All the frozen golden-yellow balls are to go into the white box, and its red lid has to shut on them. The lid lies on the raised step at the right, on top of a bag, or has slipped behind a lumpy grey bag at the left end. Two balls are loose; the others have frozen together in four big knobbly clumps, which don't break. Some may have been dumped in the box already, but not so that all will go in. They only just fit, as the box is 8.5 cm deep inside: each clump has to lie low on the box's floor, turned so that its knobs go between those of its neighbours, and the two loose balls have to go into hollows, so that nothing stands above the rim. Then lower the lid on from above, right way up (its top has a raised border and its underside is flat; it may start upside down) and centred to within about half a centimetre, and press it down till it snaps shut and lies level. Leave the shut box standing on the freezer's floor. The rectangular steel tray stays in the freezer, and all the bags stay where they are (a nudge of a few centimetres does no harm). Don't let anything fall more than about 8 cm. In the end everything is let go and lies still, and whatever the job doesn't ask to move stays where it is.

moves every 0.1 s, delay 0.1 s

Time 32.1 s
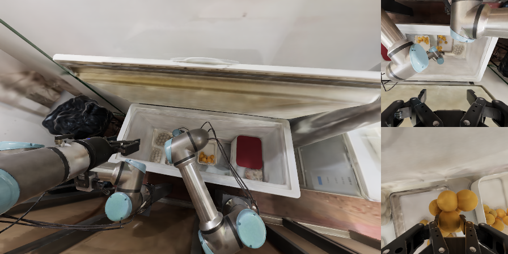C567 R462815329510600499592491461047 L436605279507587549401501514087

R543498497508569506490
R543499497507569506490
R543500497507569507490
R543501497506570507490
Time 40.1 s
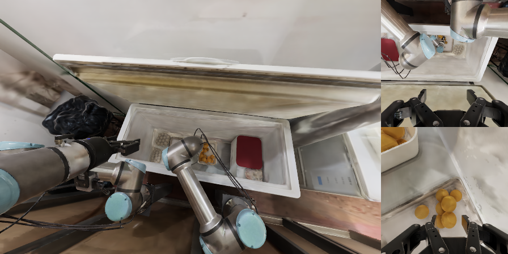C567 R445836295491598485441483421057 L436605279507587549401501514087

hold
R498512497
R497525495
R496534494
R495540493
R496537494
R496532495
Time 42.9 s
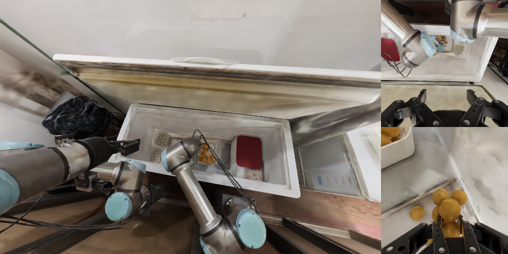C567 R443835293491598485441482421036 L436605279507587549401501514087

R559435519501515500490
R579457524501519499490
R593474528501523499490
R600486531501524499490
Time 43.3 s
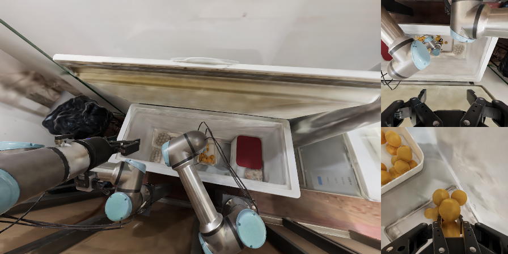C567 R455818296490599486434483427036 L436605279507587549401501514087

R604494532501525500490
R605500532501525500490
R606504532501526500490
R606508531500526500490
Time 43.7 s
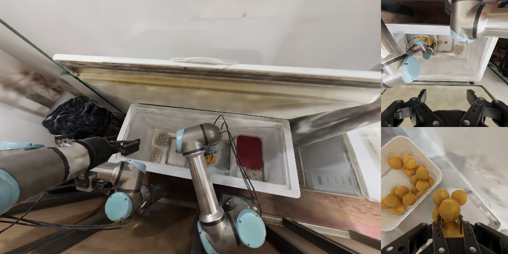C567 R479816304487599489420484442036 L436605279507587549401501514087

R606512530500526500490
R603515529499525500490
R601518528499524500490
R591518525499521501490
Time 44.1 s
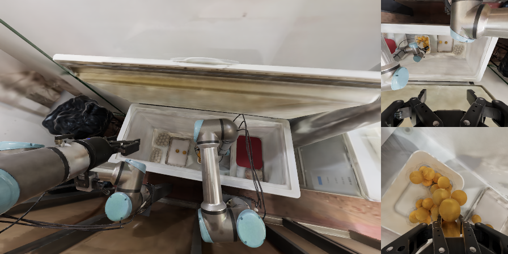C567 R505819312485599492410483461036 L436605279507587549401501514087

R582517524500519501490
R565514519500515501490
R551511515500512500490
R534507509500508500490
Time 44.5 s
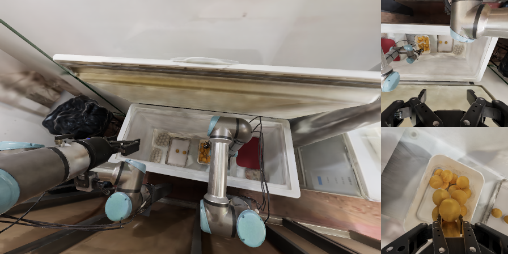C567 R524823318484598494405483476036 L436605279507587549401501514087

R521504506500505500490
R512502503500503500490
R506501501
R503500501
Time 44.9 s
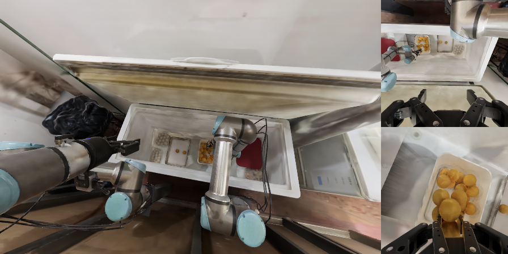C567 R531825320483598495403483480036 L436605279507587549401501514087

hold
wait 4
R500509500501501500490
R500518500502501499490
R500530500
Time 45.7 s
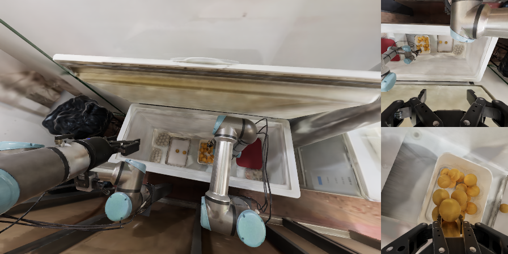C567 R531825320483598495403483481036 L436605279507587549401501514087

R500538499
R500541499
R499542499
R499540499
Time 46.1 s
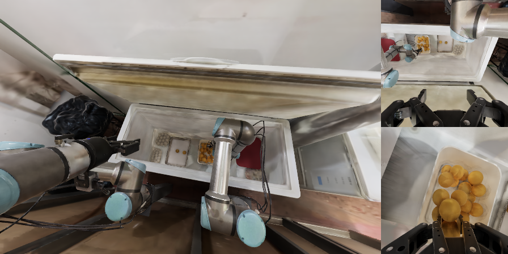C567 R531833320484599497403483482036 L436605279507587549401501514087

R499537499
R499534499
R500532499
R500528498
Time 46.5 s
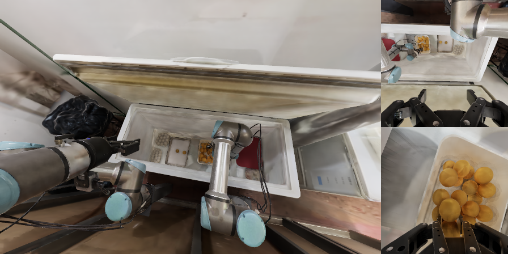C567 R531842320484599497403484482036 L436605279507587549401501514087

R500525498
R500518498
R500512499
R500507499
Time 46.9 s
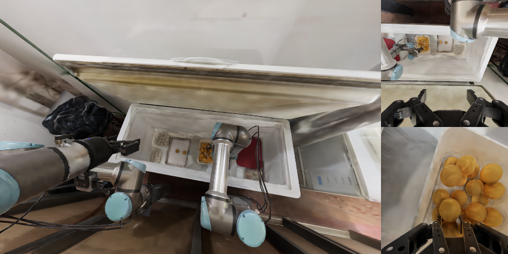C567 R531848320484599497403484482036 L436605279507587549401501514087

R500504499
R500502499
hold
hold
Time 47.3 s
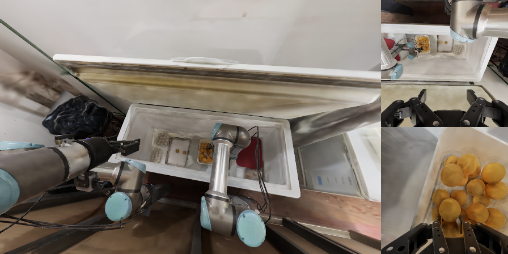C567 R531849320484599497403484482036 L436605279507587549401501514087

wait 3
R500499500500500500514
R500499500500500500513
R500499500500500500513
R500498500500500500513
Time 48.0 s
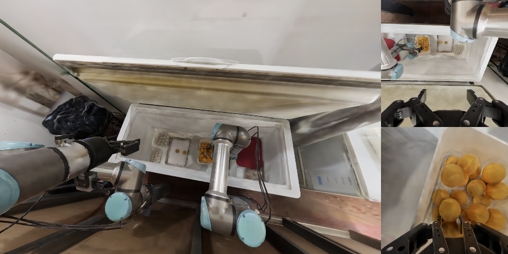C567 R531849320484599497403484482037 L436605279507587549401501514087

R502484501500500500512
R505470502
R503447502500497500500
R502429502501494500500
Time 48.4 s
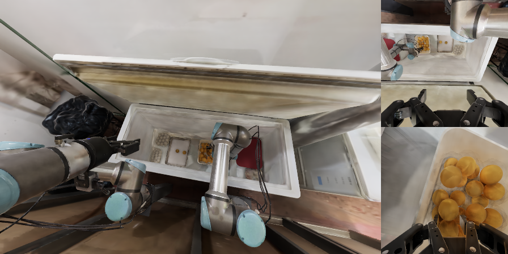C567 R532846319484599497403484482049 L436605279507587549401501514087

R478433499503480499510
R454442495505467498510
R430459492507454497514
R415473490508446496514
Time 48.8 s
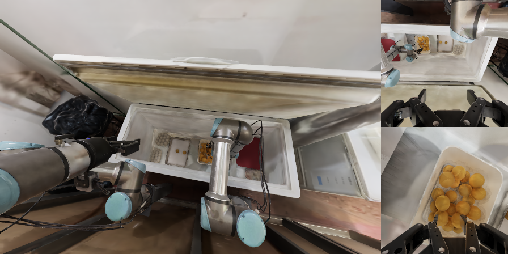C567 R527831319485599496407485468053 L436605279507587549401501514087

R406486489509442496507
R402495489508440496505
R401505488508439496500
R401513490507439496500
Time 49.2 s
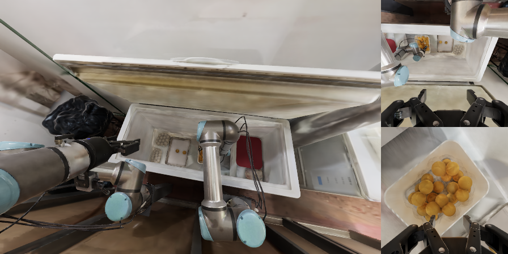C567 R506826316490599497431491428064 L436605279507587549401501514087

R402522489506440496500
R403529487505441495500
R407534487504444495500
R412538488503446495500
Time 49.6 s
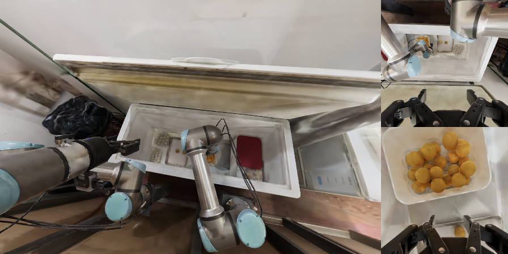C567 R482831314495600499475497403064 L436605279507587549401501514087

R423537489502453496500
R433535490502458497500
R447529492501467497500
R458524494501474498500
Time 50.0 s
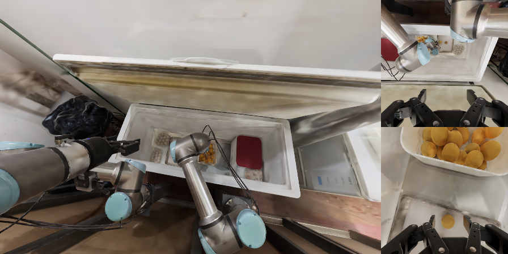C567 R463839312499600499516500401064 L436605279507587549401501514087

R472516496500483498500
R483510497500490499500
R491506498500495500500
R496504499
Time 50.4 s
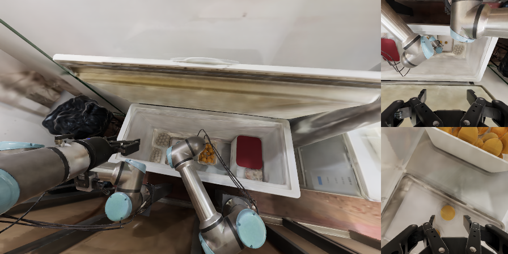C567 R455843310500600500532500405064 L436605279507587549401501514087

R499503499
R499502500
hold
hold
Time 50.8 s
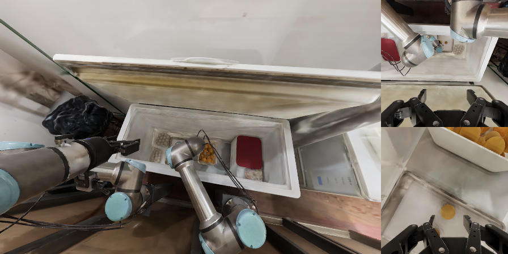C567 R454844310500600500534500406064 L436605279507587549401501514087

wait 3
R501513499
R501526499
R501536499
R501542499
R501539499
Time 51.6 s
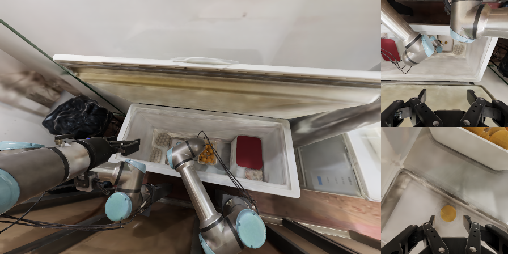C567 R454849310500600500534500406064 L436605279507587549401501514087

R501535499
R501524499
R501515500
R501508500500500499460
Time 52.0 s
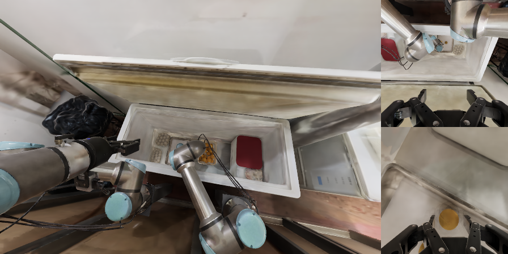C567 R454857310500600500534500406064 L436605279507587549401501514087

R500504500500500499460
R500502500500500499460
hold
R500501500500500500460
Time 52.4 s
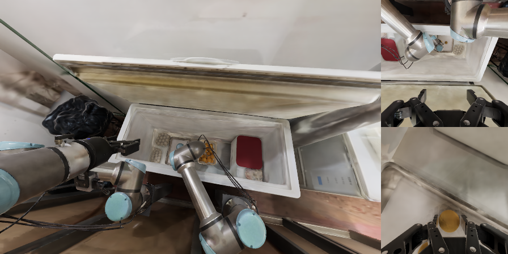C567 R454859310500600500534500406048 L436605279507587549401501514087

R501500500500500500460
R501500499500500500460
R501500499500500500460
hold
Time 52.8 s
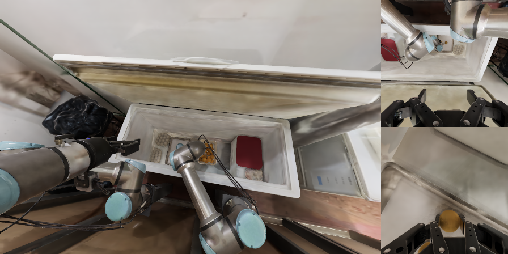C567 R454859310500600500534500406044 L436605279507587549401501514087

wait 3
R501488499
R501476499
R500451500
R498428504
R503412504
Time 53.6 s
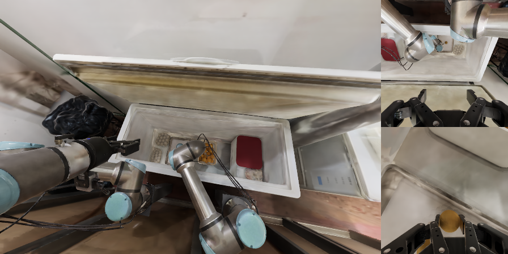C567 R455854309501600500534499406044 L436605279507587549401501514087

R508403505
R532416507500502500490
R554433510500504500490
R575455512500505500490
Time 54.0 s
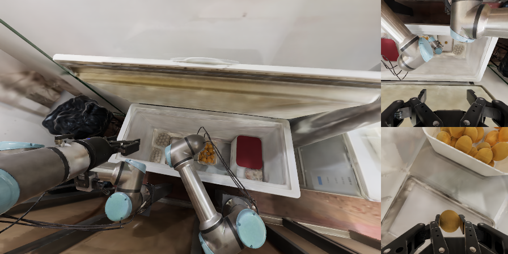C567 R458834310501600499533499406044 L436605279507587549401501514087

R589472514501506500490
R597485515501507501490
R601493516501507501490
R603499516501508501490
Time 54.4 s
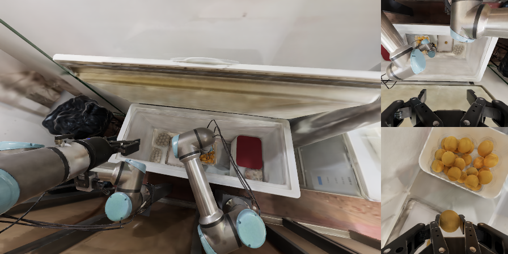C567 R478826313501600499529499404044 L436605279507587549401501514087

R603503516501507500490
R604508516500507500490
R604513514500507500490
R602516513500507500490
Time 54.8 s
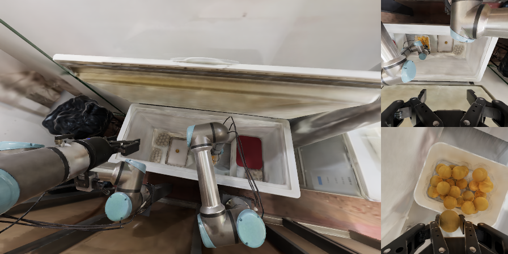C567 R503826317500600500523500403044 L436605279507587549401501514087

R599518513500507500490
R588518511500506500490
R578517510500506500490
R562514510501504500490
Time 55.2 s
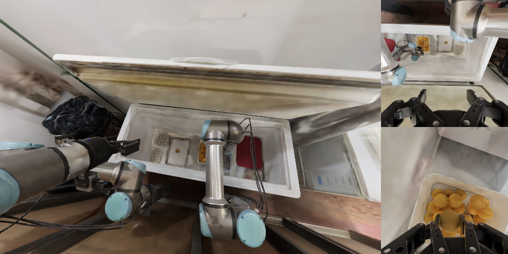C567 R526830319500600499517499401044 L436605279507587549401501514087

R549512508501504500490
R533508506
R520505505
R511503504
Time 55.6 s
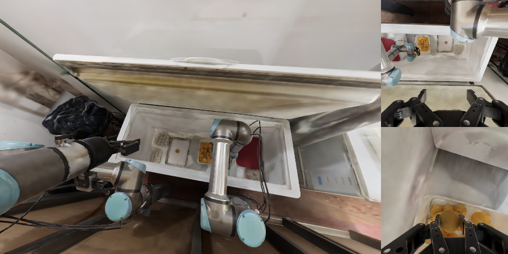C567 R539833321500600500514500401044 L436605279507587549401501514087

R505501503
R503500503
R501500502
R501500502
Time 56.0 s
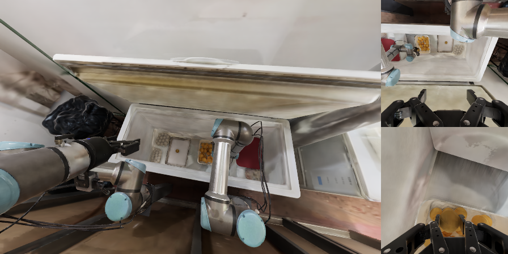C567 R541834321500600500513500401044 L436605279507587549401501514087

hold
hold
hold
hold
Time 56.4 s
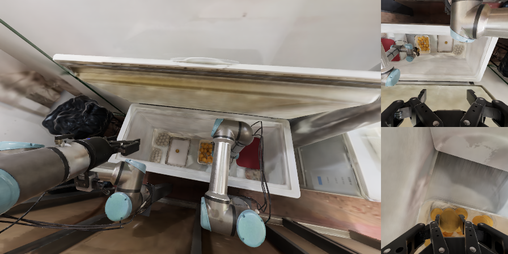C567 R541834322500600500513500401044 L436605279507587549401501514087

hold
R501508498
R502517497
R502524497
R502529498
R501530498
R500530499
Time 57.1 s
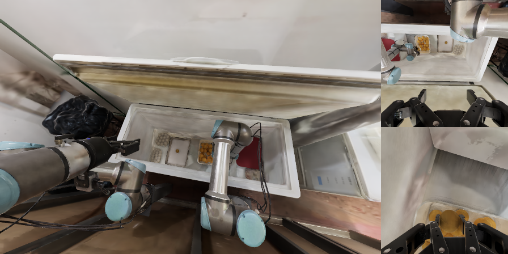C567 R542839321500600500513500401044 L436605279507587549401501514087

R500527499
R500524499
R500518499
R500511499
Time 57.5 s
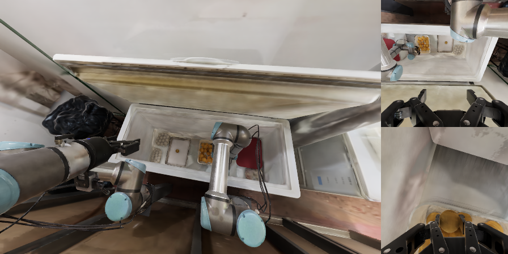C567 R542845321500600500513500401044 L436605279507587549401501514087

R500506500
R500503500
hold
hold
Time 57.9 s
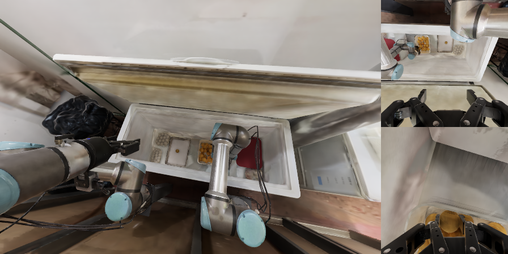C567 R542847321500600500513500401044 L436605279507587549401501514087

hold
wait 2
R500500500500500500514 L505511501502499509500
R500499500500500500510 L510521502504498517500
R500499500500500500510 L519543503508495532495
